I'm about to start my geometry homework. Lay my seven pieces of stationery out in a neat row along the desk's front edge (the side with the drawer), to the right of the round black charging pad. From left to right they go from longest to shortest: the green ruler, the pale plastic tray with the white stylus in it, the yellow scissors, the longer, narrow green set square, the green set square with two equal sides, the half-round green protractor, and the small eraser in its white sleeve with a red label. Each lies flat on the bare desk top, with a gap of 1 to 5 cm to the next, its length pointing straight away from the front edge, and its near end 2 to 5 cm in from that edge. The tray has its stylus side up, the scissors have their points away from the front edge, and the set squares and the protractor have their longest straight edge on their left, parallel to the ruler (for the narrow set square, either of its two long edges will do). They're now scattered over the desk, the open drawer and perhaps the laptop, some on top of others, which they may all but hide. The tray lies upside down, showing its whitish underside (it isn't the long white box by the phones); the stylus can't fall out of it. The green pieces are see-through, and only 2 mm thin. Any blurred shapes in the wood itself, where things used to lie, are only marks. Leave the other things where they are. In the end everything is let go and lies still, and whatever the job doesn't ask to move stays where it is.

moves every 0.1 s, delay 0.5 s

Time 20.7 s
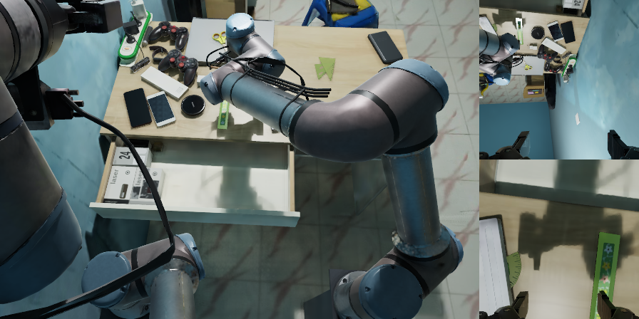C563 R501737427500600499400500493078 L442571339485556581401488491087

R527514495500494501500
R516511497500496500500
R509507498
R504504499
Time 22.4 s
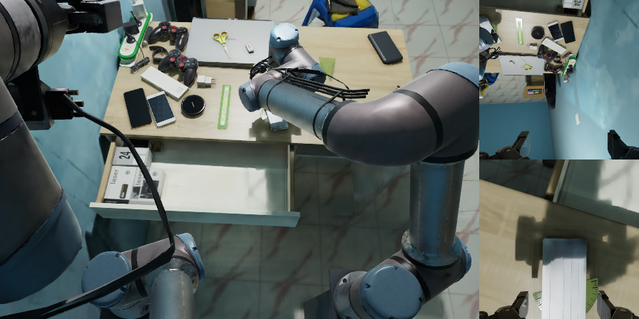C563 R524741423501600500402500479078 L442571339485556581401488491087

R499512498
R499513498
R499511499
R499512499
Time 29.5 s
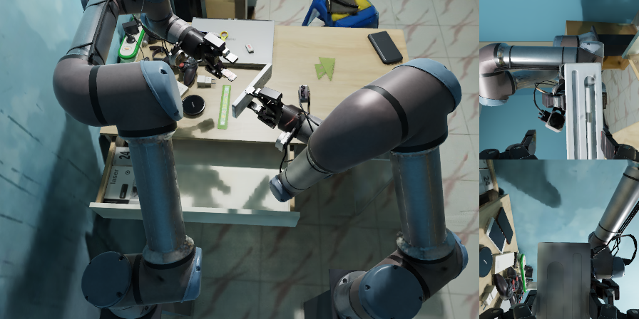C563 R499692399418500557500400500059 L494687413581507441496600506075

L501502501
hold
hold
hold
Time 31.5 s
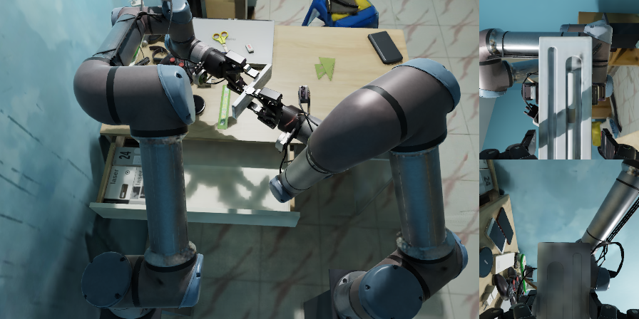C563 R498693399418500557500400500059 L508694407582500442500600500075

L500499499500500500460
L499500499500500500460
L499500499500500500460
L499500499500500500460
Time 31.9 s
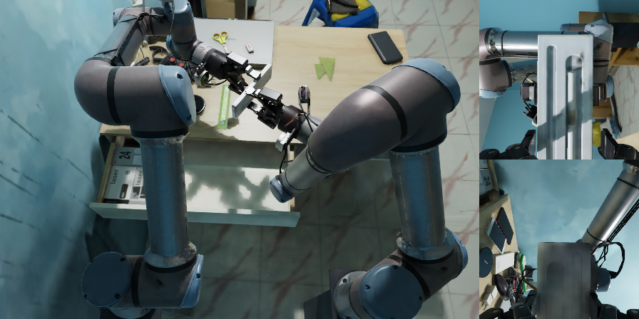C563 R498693399418500557500400500059 L509694406582500442500600500069

L499501500
hold
R500499501500500500518
R500499501500500500518
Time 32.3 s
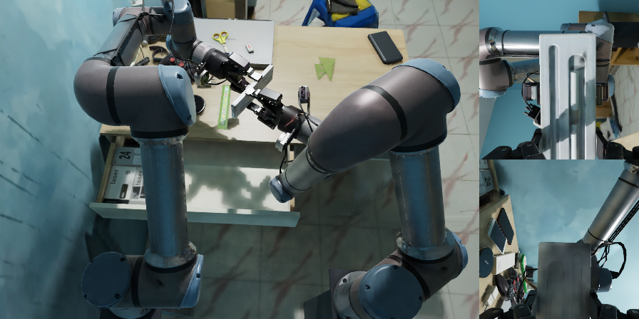C563 R498693399418500557500400500059 L509694406582500443500600500059

R500499501500500500518
R500499501500500500518
R500499501500500500518
hold
hold
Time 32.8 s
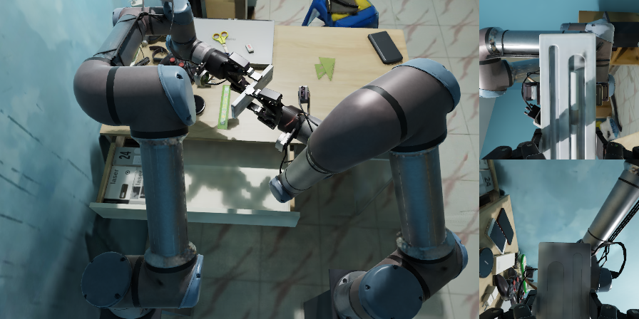C563 R498693399418500557500400500059 L509694406582500443500600500059

hold
hold
hold
hold
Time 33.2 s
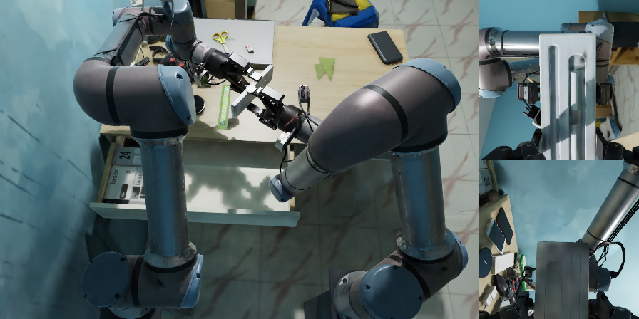C563 R498693399418500557500400500076 L509694406582500443500600500059

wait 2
R514500490
R528500481
R541510501496505493500 L499513488501507508490
R549520524492509486500 L498526476503515516490
R549529551488512479500 L494545468506521529490
R547535569486514475500 L490559465509525540490
R547537576484514472500 L485570476513523549490
R547537578483513470500 L482576487517519556490
R551535572481512469500 L480575508523510559490
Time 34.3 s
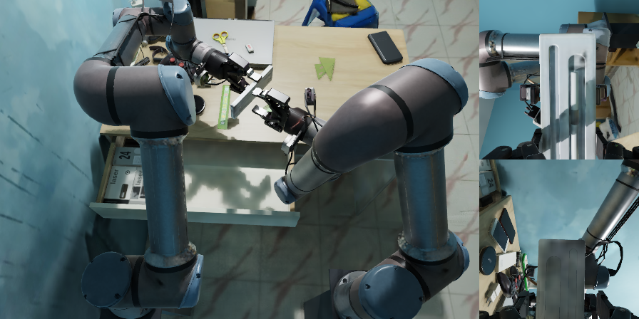C563 R505694398419503559497400501076 L508696405580502440497600500059

R555532565481511469500 L479572524528503561490
R561529553479509469500 L480561545534492560490
R565525544479507469500 L481550560539484558490
R570520530477505469500 L484533575544474554490
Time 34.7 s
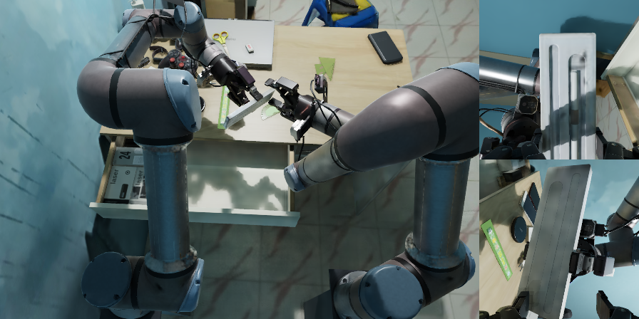C563 R516702414430527566477404515076 L506710397560531427466593512059

R574516520477503470500 L488519586548467549490
R578509506475502470500 L492516586548464539490
R581504495475500471500 L496518582548462531490
R584496481473498472500 L498526560536471520490
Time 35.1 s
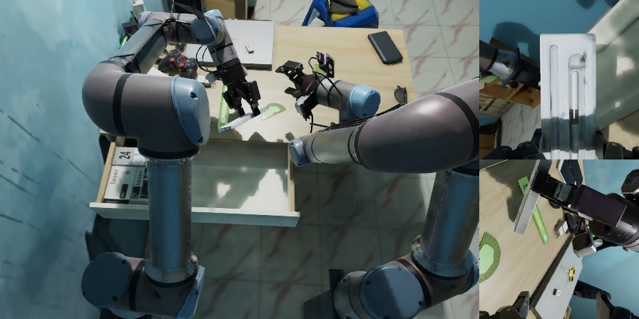C563 R530710430446554564456417533076 L501728403532572438426560532059

R586490470472497473500 L500535539525480512490
R585483458472496475500 L500536521514489506490
R584478449472495477500 L500537509507494503490
R576474445473494481500 L500530503503498501490
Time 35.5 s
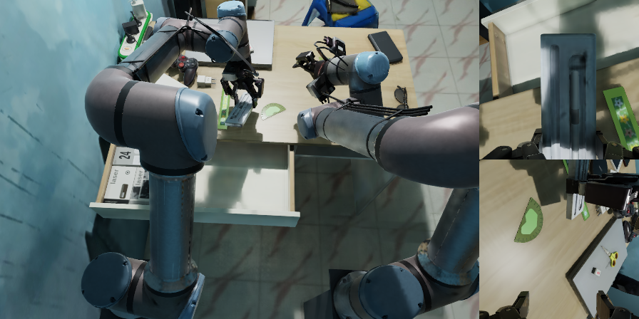C563 R547714434465578552438439549076 L498735423508597478404513524059

R569472444475494483500 L500523501
R558472447478494487500 L501516499
R549473451481494489500 L501510499
R539476458484495492500 L501506498500500500514
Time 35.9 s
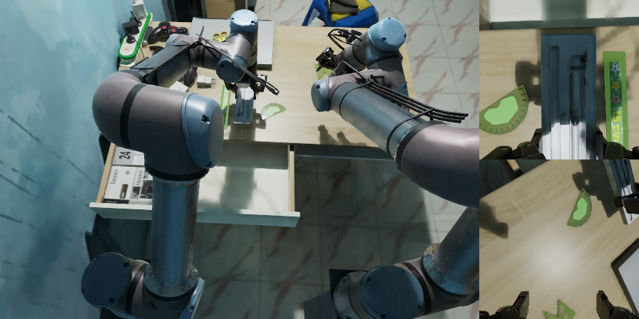C563 R568712427483593532426466559076 L498742433500600499400500509059

R532479464487496493500 L500503498500500500513
R507493479491483495500 L500485498500500500513
R485505493495469496500 L500467498500500500513
R464517505498454498495 L490443494500500500513
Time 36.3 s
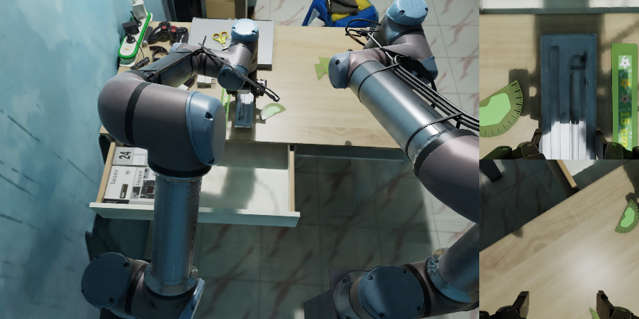C563 R584705414495599511420489559076 L498747434500600500400500508059

R449525513499444499495 L482423492
R441530518499438499495 L460422484
R437533519499435500490 L442426477
R435534520500434500500 L425437469
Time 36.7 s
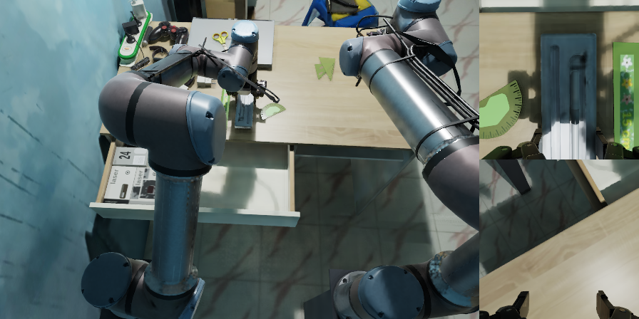C563 R589702407499600501415499553076 L497747433500600500400500508072

R435534521500433500500 L415447464
R434534521500433500500 L409453461
R434534521500433500504 L406457460
R434534521500433500505 L406460460
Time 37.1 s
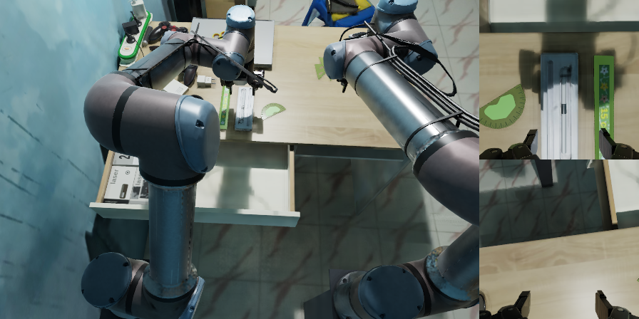C563 R577707410500600500400500509071 L492730431500600500400500508072

R434534521500433500505 L406461460
R434534521500432500505 L412464462
R434534521500432500500 L418467464
R434534521500433500500 L428471468
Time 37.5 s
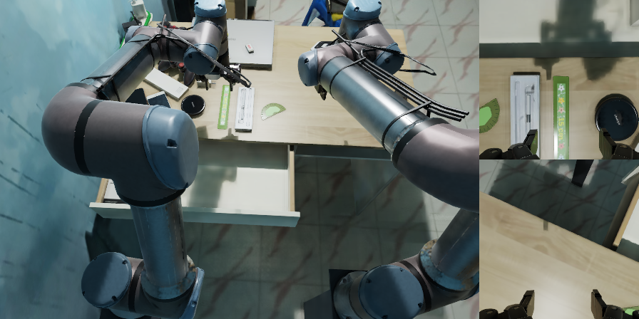C563 R561715415500600500411500454066 L471717423500600500400500508072

R435534521500434500500 L436474471
R440531519500439499500 L447478476
R445529517500445499500 L456481480
R455524514500455500500 L469487486
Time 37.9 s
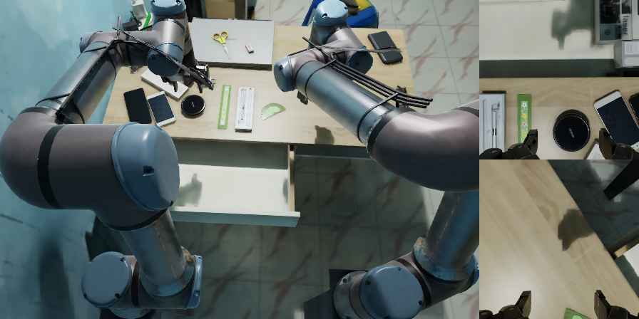C563 R546723420499600500450499414071 L449708414500600500400500508072

R464520511500463500500 L481491490
R475514508500475500500 L489495494
R484510505500484500500 L495497496
R491506503500491500500 L498498498
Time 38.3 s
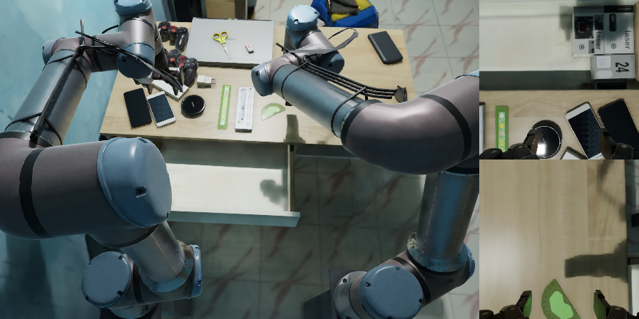C563 R531730425500600500501500400071 L434702408500600500400500508072

R495504501500496500500 L499499498
R498503501
R499502500
R499502500
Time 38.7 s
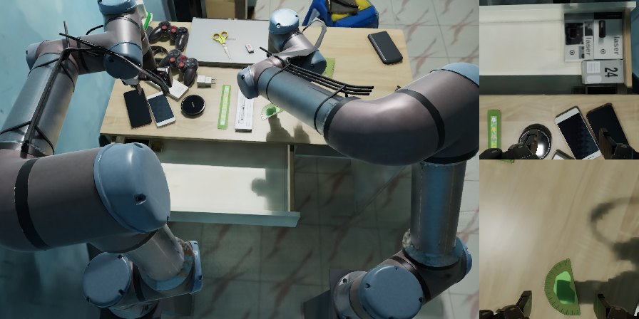C563 R523734428500600500529500404071 L429700406500600500400500508072

hold
hold
hold
hold
